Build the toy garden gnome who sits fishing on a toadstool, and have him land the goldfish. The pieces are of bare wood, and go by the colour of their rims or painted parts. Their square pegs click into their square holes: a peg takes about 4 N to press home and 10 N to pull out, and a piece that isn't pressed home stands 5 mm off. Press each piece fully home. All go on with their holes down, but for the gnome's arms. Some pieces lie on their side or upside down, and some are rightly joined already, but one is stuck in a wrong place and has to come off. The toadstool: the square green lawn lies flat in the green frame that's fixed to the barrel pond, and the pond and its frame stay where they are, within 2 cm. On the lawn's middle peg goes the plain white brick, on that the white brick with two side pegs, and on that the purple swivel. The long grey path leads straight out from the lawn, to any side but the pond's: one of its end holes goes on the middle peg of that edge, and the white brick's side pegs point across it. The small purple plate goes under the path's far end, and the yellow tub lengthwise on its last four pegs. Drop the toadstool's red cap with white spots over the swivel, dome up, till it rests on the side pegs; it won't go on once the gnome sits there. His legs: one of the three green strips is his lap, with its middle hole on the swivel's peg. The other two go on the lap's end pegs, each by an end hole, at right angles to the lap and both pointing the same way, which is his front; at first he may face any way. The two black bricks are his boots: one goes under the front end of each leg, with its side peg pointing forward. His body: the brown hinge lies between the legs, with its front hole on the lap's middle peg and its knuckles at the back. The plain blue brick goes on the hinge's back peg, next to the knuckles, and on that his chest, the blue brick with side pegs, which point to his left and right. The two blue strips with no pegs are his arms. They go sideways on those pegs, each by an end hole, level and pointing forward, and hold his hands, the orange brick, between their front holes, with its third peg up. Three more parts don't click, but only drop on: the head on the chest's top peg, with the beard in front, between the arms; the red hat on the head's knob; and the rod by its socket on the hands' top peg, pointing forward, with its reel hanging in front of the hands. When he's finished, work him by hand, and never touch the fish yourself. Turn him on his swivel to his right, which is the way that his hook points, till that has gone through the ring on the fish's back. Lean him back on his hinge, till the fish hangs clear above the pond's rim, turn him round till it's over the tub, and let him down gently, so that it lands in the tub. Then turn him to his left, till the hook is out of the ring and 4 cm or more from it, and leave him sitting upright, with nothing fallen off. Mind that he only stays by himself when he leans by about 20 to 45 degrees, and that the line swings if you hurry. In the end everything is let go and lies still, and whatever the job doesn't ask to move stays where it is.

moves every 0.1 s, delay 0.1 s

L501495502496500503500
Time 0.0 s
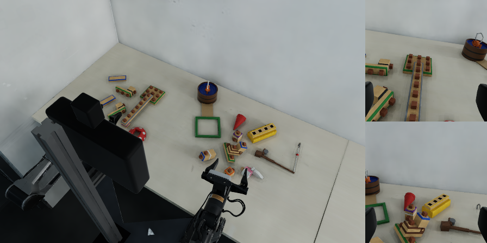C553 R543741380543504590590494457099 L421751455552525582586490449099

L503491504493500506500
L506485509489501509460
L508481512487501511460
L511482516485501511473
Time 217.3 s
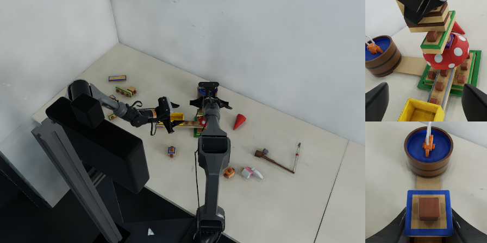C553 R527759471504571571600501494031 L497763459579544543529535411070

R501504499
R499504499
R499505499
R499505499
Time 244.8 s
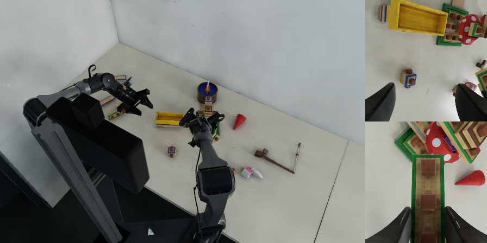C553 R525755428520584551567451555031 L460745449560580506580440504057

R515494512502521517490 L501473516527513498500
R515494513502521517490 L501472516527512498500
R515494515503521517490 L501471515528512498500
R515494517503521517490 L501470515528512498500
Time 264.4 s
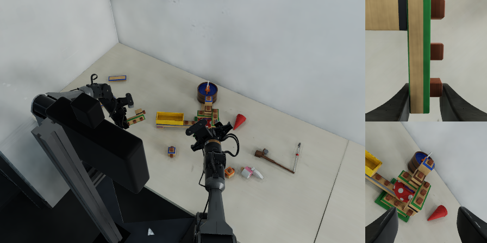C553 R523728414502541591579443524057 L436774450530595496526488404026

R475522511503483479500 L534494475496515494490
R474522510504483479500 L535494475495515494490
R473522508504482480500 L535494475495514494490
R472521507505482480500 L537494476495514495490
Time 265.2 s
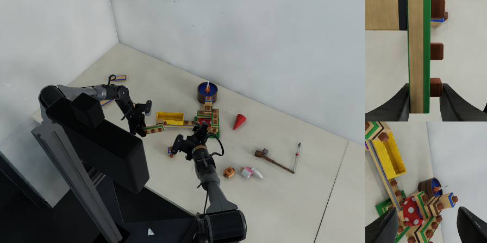C553 R507741419484535592535415538057 L459770436536591478493480402026

R469521501506484481500 L514501492497504499490
R468522500506484482500 L505502495
R468522500507483482500 L502502497
R466523500507483482500 L502502497
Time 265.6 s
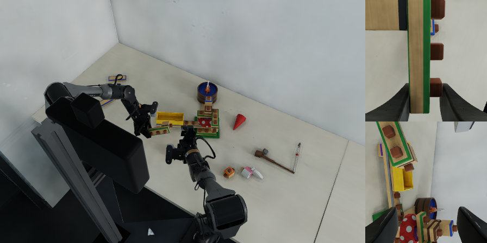C553 R497747420474532591510407536057 L463769434536590475488478403026

R464523499507482482500 L502502497
R474516499505487487500 L502501498
R477516501504490489500 L501501498
R478516502503491491500
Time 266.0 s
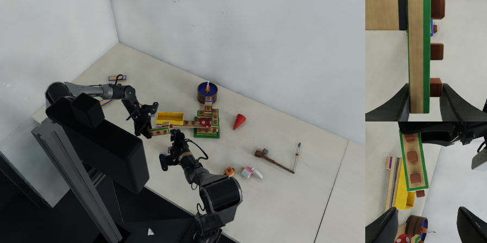C553 R488753420465531588489405529057 L464770434536590474488477403026

R478517503503491491500
R481514504502492493500
R485510503502494495500
R487507505502495496500
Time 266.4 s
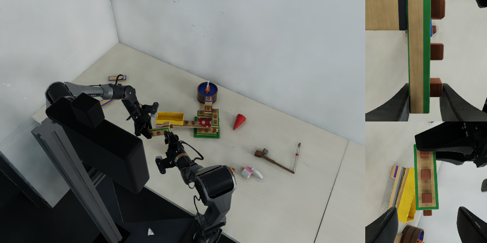C553 R483758421461532586479406526057 L464770433536589474487477404026

R488505506501496497500
R489504507501497498500
R490505507500497498500
R490505507500497498500
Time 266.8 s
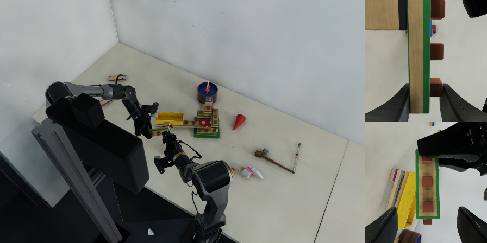C553 R481759423460532586477406524057 L464770433536589474487477404026

R490506507
R491505505
R493503502
R494502500
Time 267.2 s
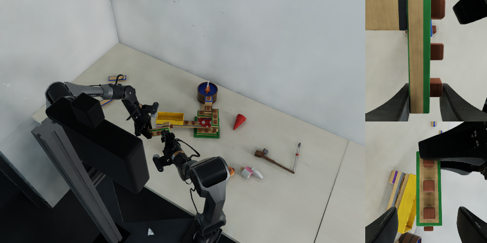C553 R480760425459532586476406524057 L464770433536589474487477404026

R494502500
R494502500
R494502500
R496501500
R497501500
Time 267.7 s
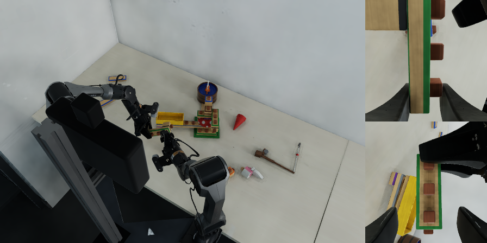C553 R479761425459532585475406524057 L464770433536589474487477404026

hold
hold
hold
hold
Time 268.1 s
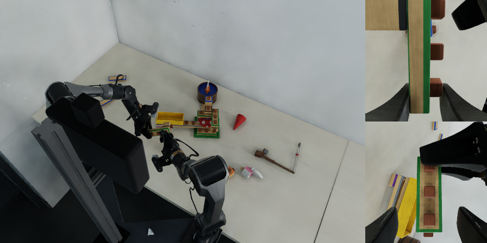C553 R478761425458532585475406524057 L464770433536589474487477404026

R497502508
R495503514499501500500
R496502514
R497503512
R497507510
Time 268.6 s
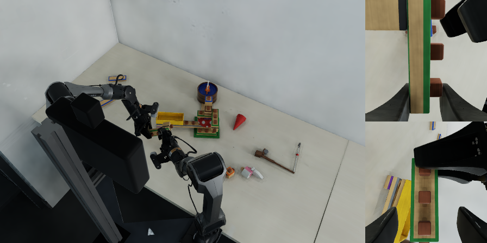C553 R476761429458532585475406523057 L464770433536589474487477404026

R498508509
R499506508
R499504507
R499504508
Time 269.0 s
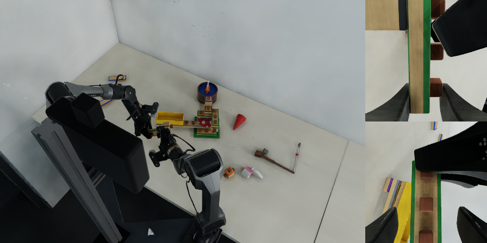C553 R475762432458532585475406523057 L464770433536589474487477404026

R499504508
R499504506
R500504504
R501504502498501501460
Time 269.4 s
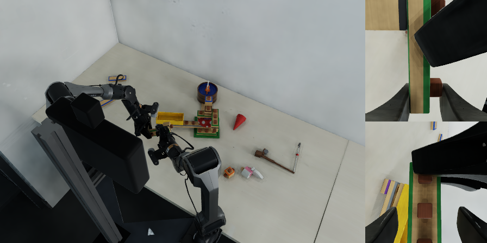C553 R474763434458532585475406523057 L464770433536589474487477404026

R502503501498501501460
R502502501499501501460
R501500501499501501470
R501500500499501501470
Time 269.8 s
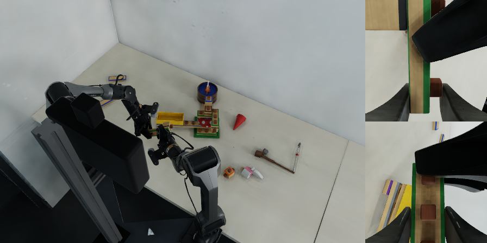C553 R474764434458533584474406524031 L464770433536589474487477404026

R501500501499501501470
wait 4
L500500500500500500520
L500500500501500500520
L500499500501500500516
hold
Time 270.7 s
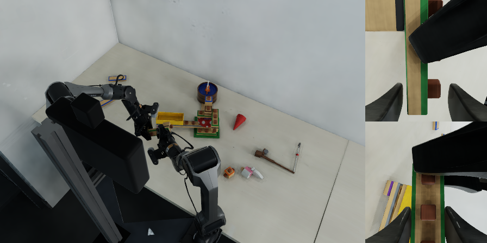C553 R474764434458534584476406526031 L464770433536589473487477404043

hold
hold
hold
L495489505
L491478508
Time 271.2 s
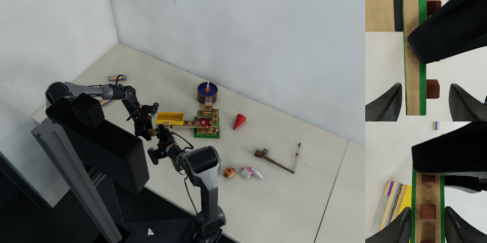C553 R474764434458534584476406525031 L464770433536589474487477404044

L489467513502497499500
L489461517503494498500
L490464517504493498500
R502501506495503505490 L495466520506489496514
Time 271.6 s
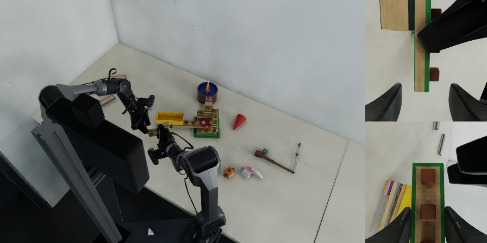C553 R474764434458534584475406525031 L461760437539589478490480403044

R504502512490507510490 L499467524509485494514
R507502517485510514490 L502465526510481492507
R508503519483512516490 L503464527511479490500
R509504518482513516490 L504462528511479488500
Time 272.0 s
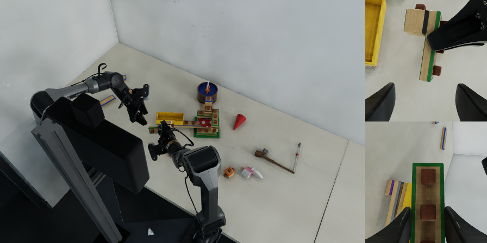C553 R475764438461538584487407535031 L460750443546589491505488401057

R509504517482513515490 L505461528511479486500
R510504516483513515490 L504459527510480485500
R511503516483514515490 L504457525510480484500
R513502515484515515490 L503454523509481482500
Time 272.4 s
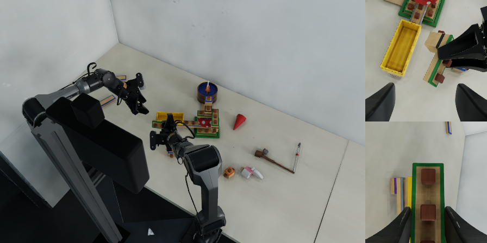C553 R478764444466546582509415552031 L461739450556582512525496403057

R514502514484515514490 L502452522509481481500
R515501513484516514490 L501450519508482480500
R515501512484516514490 L499449518508483479500
R516500511485517514490 L498447515507485478500
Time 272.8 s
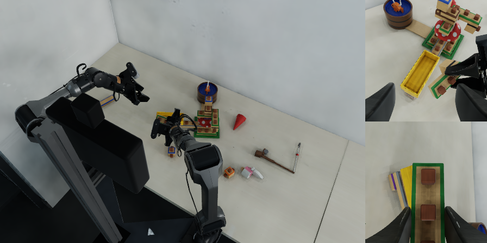C553 R482764448472555579532428561031 L461726456566569531545497411057

R517499510486517513490 L497446512507486477500
R513500507490512508490 L498460509506490484500
R513500506490513509490 L499475507504494490500
R515499507489514510490 L501487505503498496500
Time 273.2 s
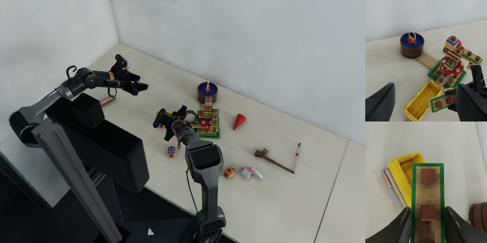C553 R487763451478561576551441563031 L460714459572553544556492417057

R519497507488518512490 L501490503502499497500
R520496507487519513490 L501491503502499498500
R521496505487520513490 L501491503502499498500
R521496504488520512490 L501492503502499498500
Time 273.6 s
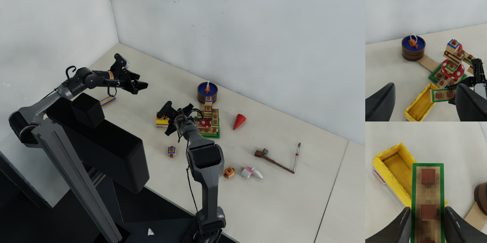C553 R492762453483568572568455558031 L460713460573552545556492418057

R521496503488521512490 L501495502
R522496502488521512490 L501498501
R523495501489521511490
R523495500489522510490
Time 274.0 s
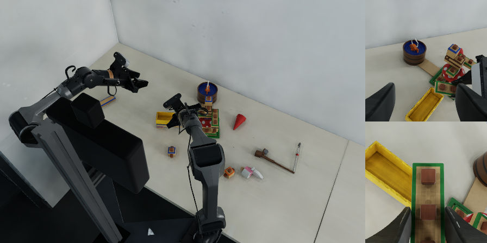C553 R498760454489574566585472544031 L460711460573550546557493418057

R523495499489522510490
R524495498489522510490
R526495497490523509490
R526496496490523509490
